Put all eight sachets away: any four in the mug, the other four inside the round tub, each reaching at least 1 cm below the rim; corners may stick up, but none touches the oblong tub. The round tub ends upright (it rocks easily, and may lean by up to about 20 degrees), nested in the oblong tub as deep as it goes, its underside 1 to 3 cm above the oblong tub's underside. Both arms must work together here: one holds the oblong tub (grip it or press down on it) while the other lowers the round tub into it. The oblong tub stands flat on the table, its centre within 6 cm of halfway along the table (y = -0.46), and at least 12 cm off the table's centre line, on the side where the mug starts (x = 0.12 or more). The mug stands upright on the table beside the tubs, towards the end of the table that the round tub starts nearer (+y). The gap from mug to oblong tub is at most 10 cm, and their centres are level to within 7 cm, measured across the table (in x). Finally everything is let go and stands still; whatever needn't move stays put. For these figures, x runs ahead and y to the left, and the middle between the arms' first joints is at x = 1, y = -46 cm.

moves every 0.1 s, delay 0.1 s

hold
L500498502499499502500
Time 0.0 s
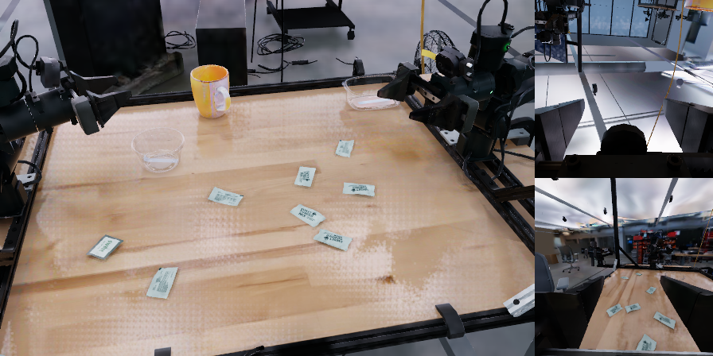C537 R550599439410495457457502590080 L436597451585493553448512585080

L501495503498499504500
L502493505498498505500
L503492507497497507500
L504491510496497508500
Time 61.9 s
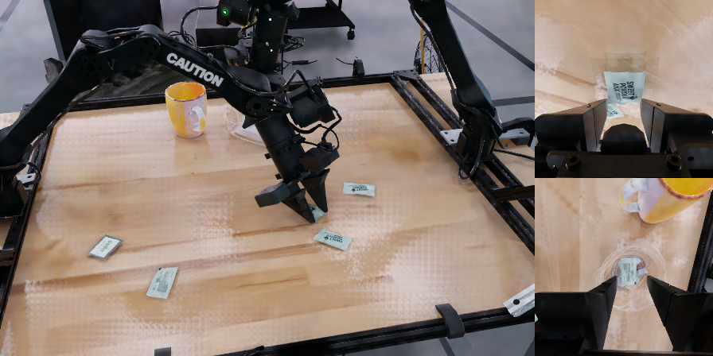C537 R492625493479598504471490595043 L521645421546580461566500575032

R529467480496512502507 L468467513512505498490
R537467477495515503500 L458468515515507498490
R541467476495517503500 L453469515517508499490
R542468477495517503500 L453469513517509499490
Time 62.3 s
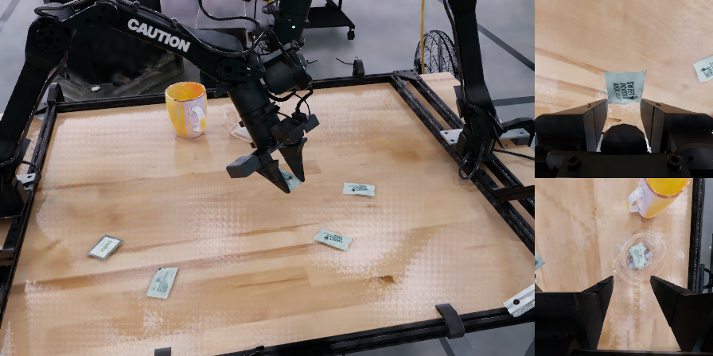C537 R506609484476597504492494599051 L506630426545585472573484567031

R544468479494517503500 L453468512517509500490
R544468481493517503500 L453468511516509501490
R526480489496510502500 L472480507509506501490
R509494496499503501500 L490494502503502500490
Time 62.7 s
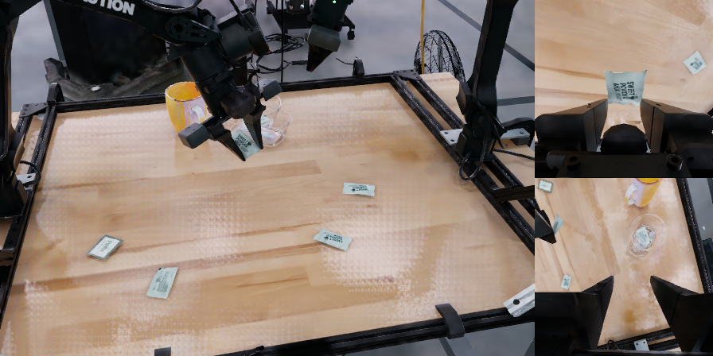C537 R521597477472596502514502599051 L490617431542589484580471552031

hold
hold
hold
hold
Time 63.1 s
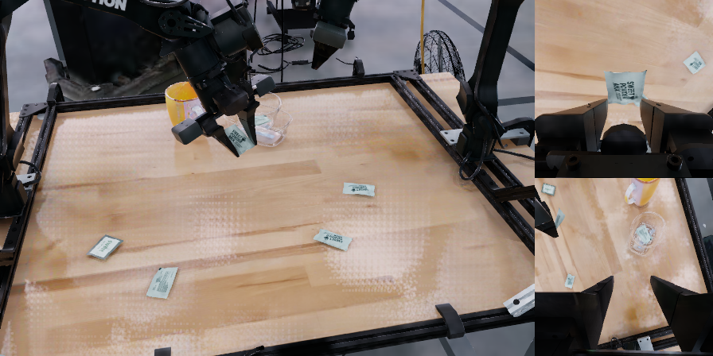C537 R521597476472596502512501599051 L490617431542589484580472553031

L499502511502499502490
L494505540508494506490
L484507577514489511490
L468508603519486517490
L451506613519486522490
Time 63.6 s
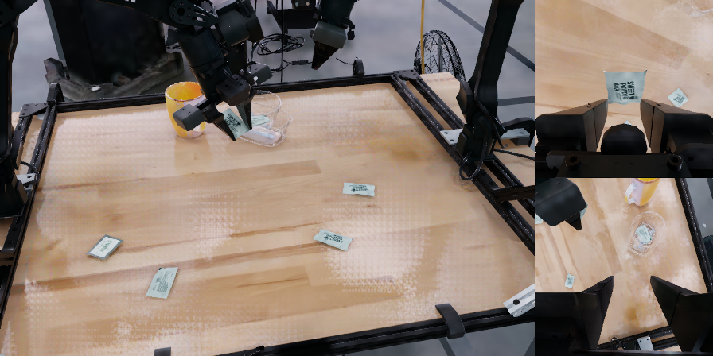C537 R521597476472596502512501599051 L485619451533594500577473557031

L437503609517487525490
L431500594512489525490
L438498570508491521490
L459497541504495514490
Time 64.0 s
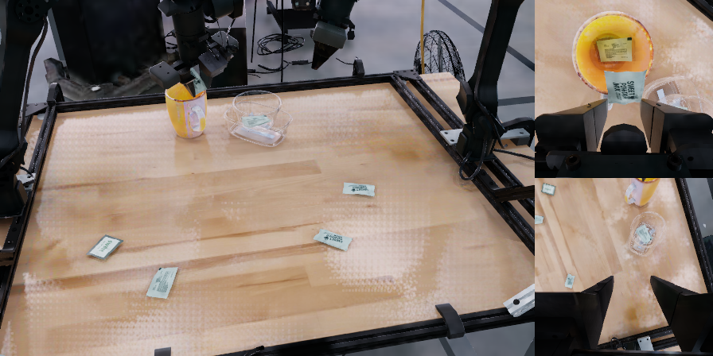C537 R521597476472596502512501599051 L458620494495597524574487566031

L483499516502499506490
L497500503
hold
hold
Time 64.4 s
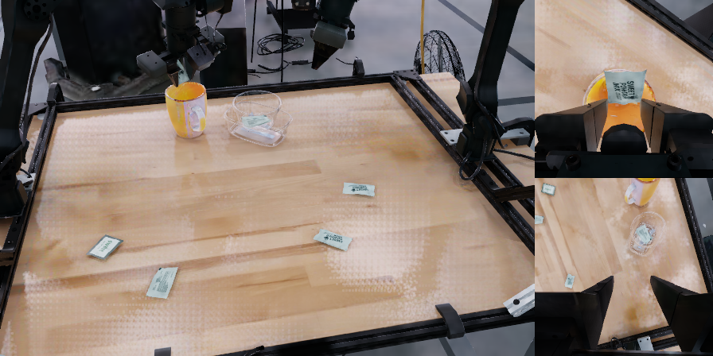C537 R521597476472596502512501599051 L454620498490596525574490567031

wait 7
R500512491498500496500
R505543466493499486500
R520579438490499474500
R542598424492500465500
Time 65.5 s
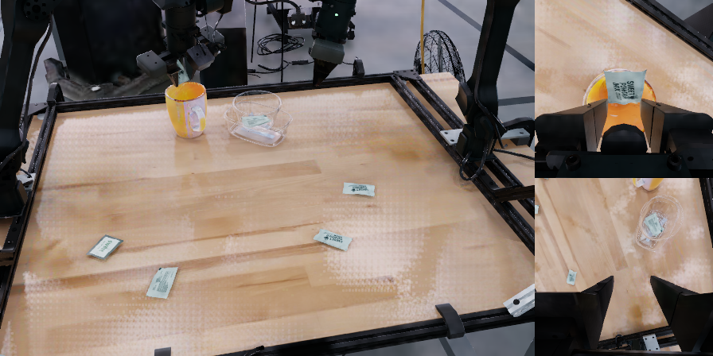C537 R524613464489599495512506599051 L454620498490596525574490567031

R563595430497501462500
R569575449502501467500
R551545471503501479500
R522518490502501491500
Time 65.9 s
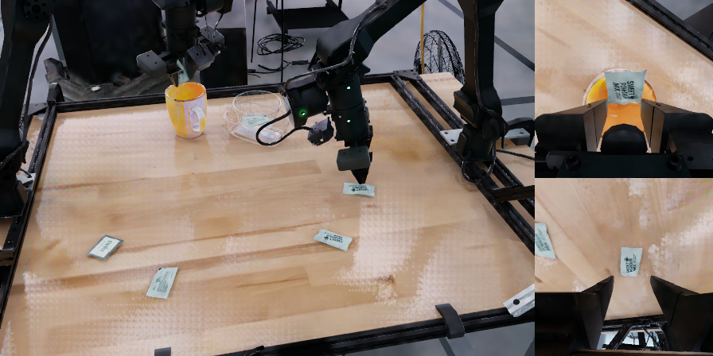C537 R548643442533594494516500599051 L454620498490596525574490567031

R504504498
hold
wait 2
R500503499 L500506500
R501507498 L500512500
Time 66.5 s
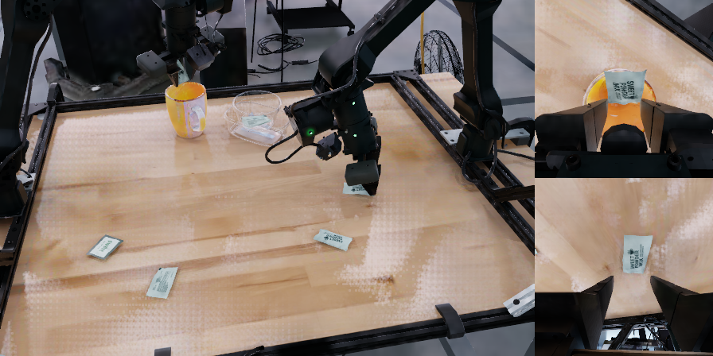C537 R549644442534594495516500599051 L453620498490596525574490567031

R501505499 L500510500
R500505500 L500509501
R499506500 L500513500
R500504500 L500510500
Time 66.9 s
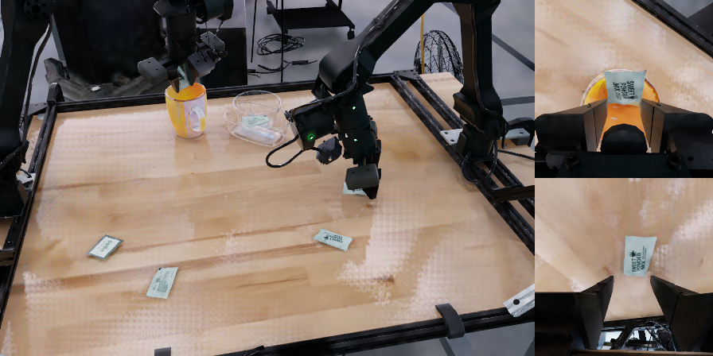C537 R549646441534594495516500599051 L454624498490596525574490567031

R500503500 L500510500
R501504500 L500512501
R501503500 L500510501
R501501501500499500466 L500503500500500500514
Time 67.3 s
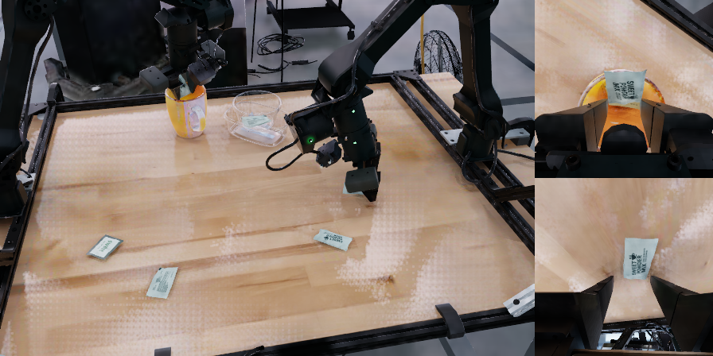C537 R549648441534594495516500599051 L454628498490596525574490567031

R500501500500499501466 L500500500500500500512
R500501500500500500477 L500497500500500500508
R500500500500500500488 L500493500
R500492500500500500488 L500482500
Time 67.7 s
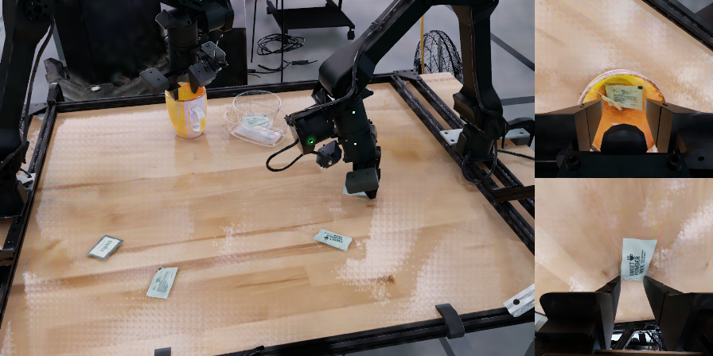C537 R549648441534594495515500599031 L454628498490596525574490567042

R500486500500500500488 L499474499
R496474501499500504490 L495469491499502497517
R492466502497500508490 L492467481499504494517
R479462508497501514490 L486466470499508490510
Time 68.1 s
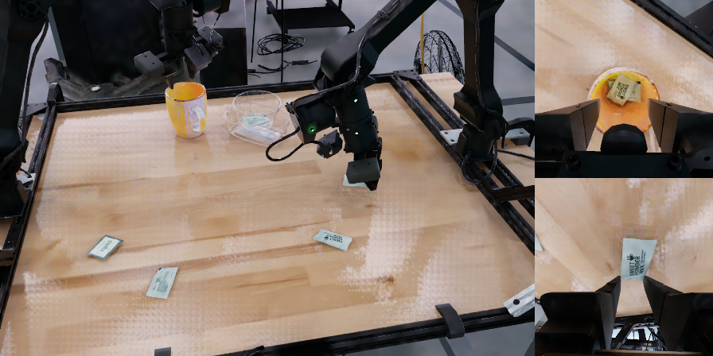C537 R547639442529595493516503599031 L452616495495597524575488565057

R467462512498502518490 L481466462498511487500
R460462518500503519490 L478466458498512486500
R457463520501502519490 L477466458498513486500
R475478513501501511490 L485480475499508492500
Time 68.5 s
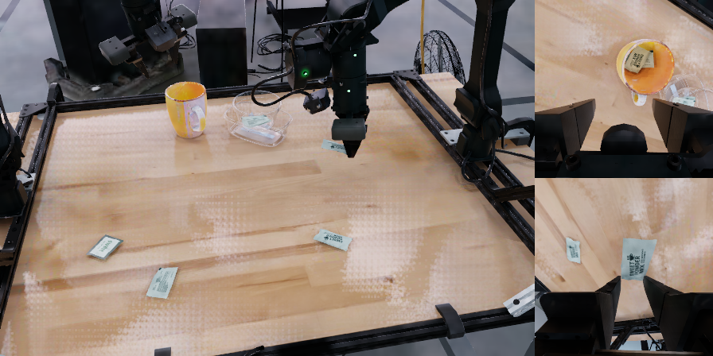C537 R533624448505600491517508598031 L444601479516596521581474553057

R492493504500500503490 L495494492500502497500
L499502501
hold
hold
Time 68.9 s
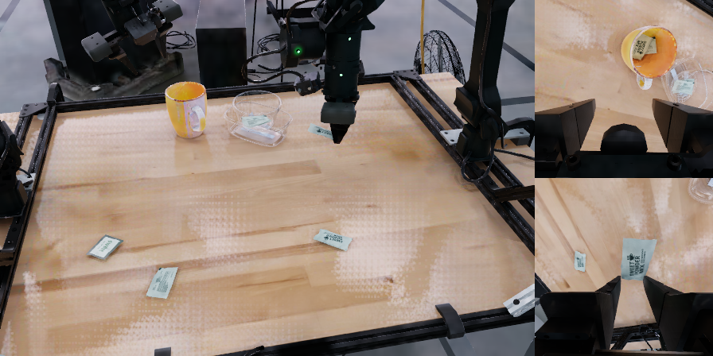C537 R531622449502600492517508598031 L443600477519596521581472551057

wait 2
L503506494498504501500
L510521480492511503500
L518541458485522506500
L519557437478531508500
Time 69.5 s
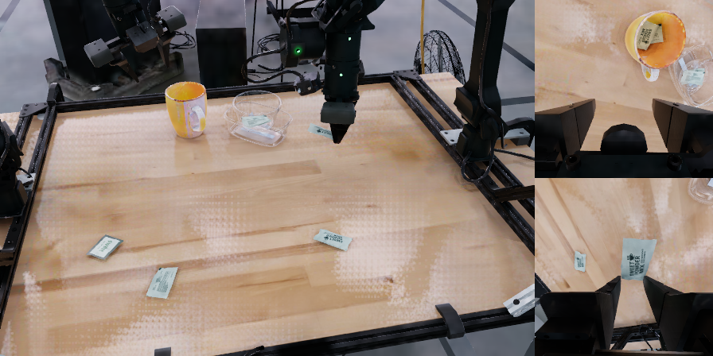C537 R531622449502600492517508598031 L446608469518598508589480542057

L512564420473537509500
L500564408470539509500
L485559403468537509500
L472548407468533508500
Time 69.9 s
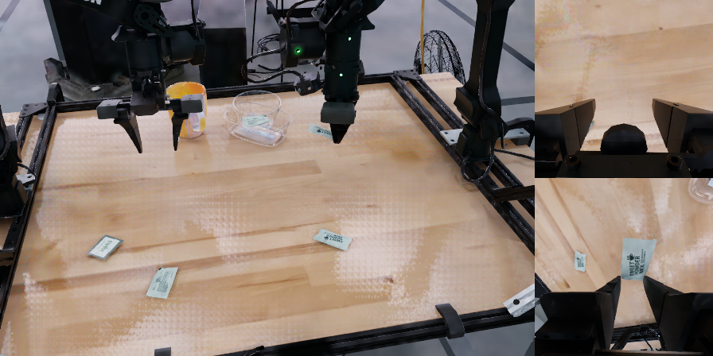C537 R531622449502600492517508598031 L447632434498593463600500495057

L463537418470528508500
L460526434474523507500
L465517452481516506500
L478508472488509504500
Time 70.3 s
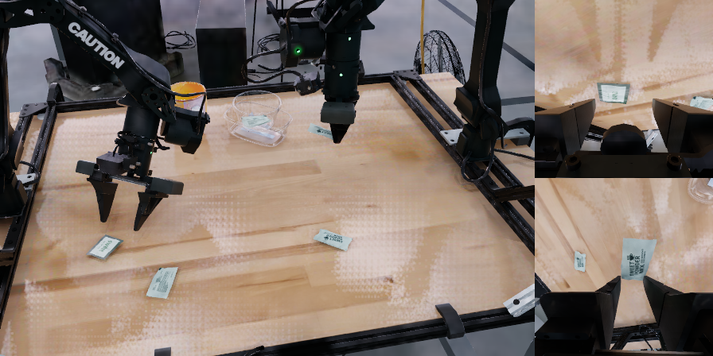C537 R531622449502600492517508598031 L432644406474573437593500462057

L491503489495503502500
L499501498
hold
hold
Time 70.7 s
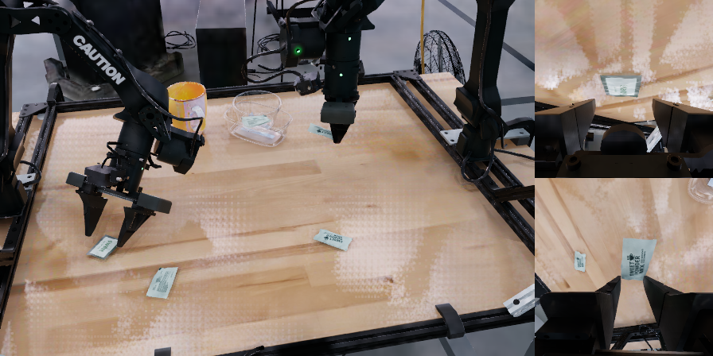C537 R531622449502600492517508598031 L430644403471570434592500460057

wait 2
R490500506501500502490
R465498525502501506490
R437498550503502511490
R423499575506502514490
R427500589508502513490
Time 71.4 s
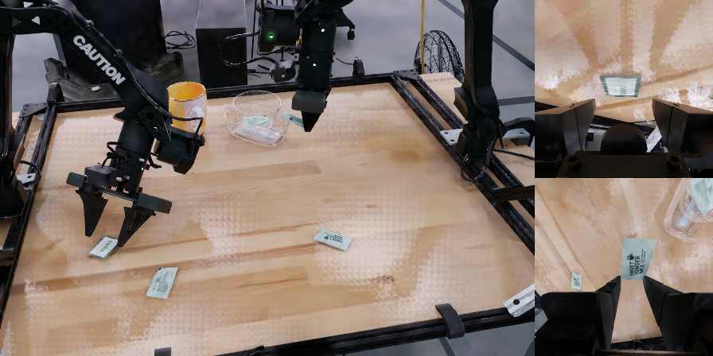C537 R510622467489599495519507598031 L430644403471570434592500460057

R444501587509502511490
R467502560506502507490
R486502526503501503490
R497501504
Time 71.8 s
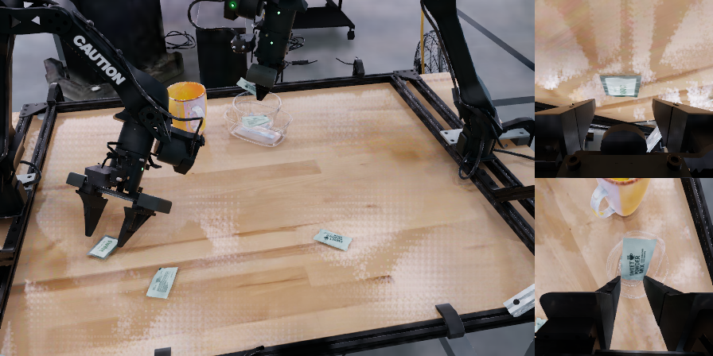C537 R495623492479598504521500598031 L430644403471570434592500460057

hold
hold
hold
hold
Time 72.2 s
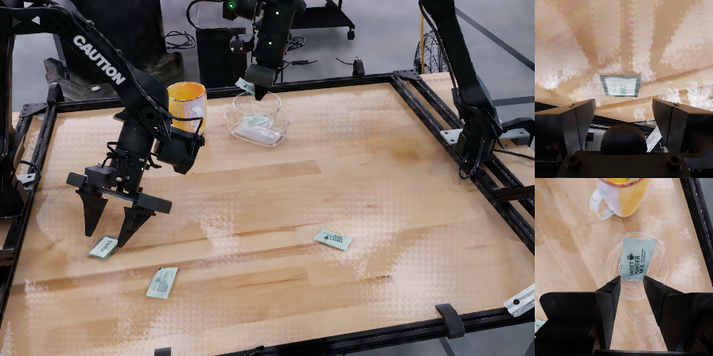C537 R495623492479598504521500598031 L430644403471570434592500460057

R499505501 L500504500
R500511501500500499490 L499507500
R500513501 L499508500
R500513500 L499507500
R500512500 L499506500
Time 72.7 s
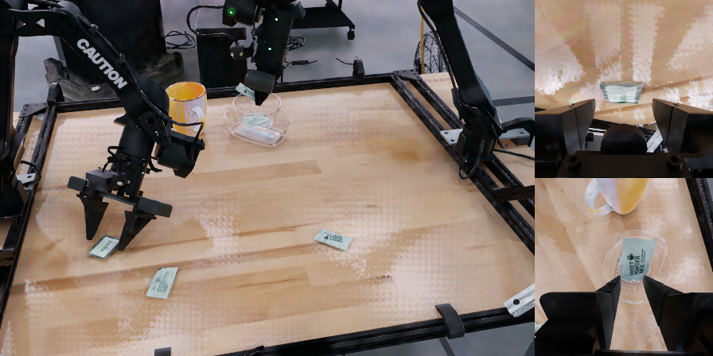C537 R495627492480598504521500598031 L430647403472570434592500460057

R500513500 L500505500
R500513500 L500503500501500501460
R499512500 L499501500500500501460
R500508500500500500514 L499499500500500500473
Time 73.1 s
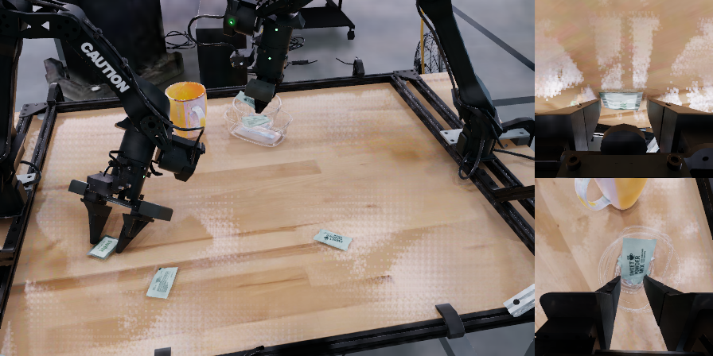C537 R494632492480598504521500598031 L430649403471570435592501460037

R501504500500500499512 L500499500500500500482
R500497500500500500509 L500493499500500500482
R500493499 L500487500500500500482
R501482500 L503474503503498498490
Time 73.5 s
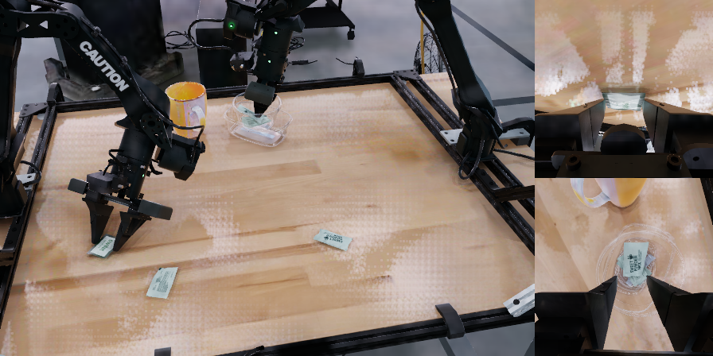C537 R495633492480598504521500598041 L430647403471570434592501460037

R501471500 L506466505506495497490
R509465494499503501511 L516462516510491496490
R516465488498507502511 L524462526513488495490
R529468481497512502508 L528462534513488495490
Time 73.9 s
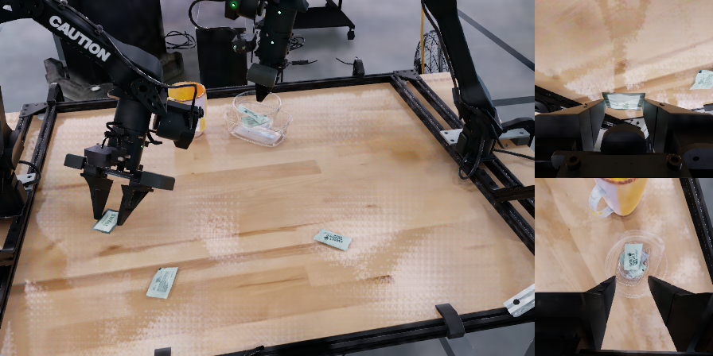C537 R497621491479598504523501597047 L434634408480577440595500468037

R538468476495516502500 L528464537512488495490
R542468476494517503500 L526465540512488495490
R543467478494518503500 L524464541513488496490
R526481487497511502500 L514478525508492498490
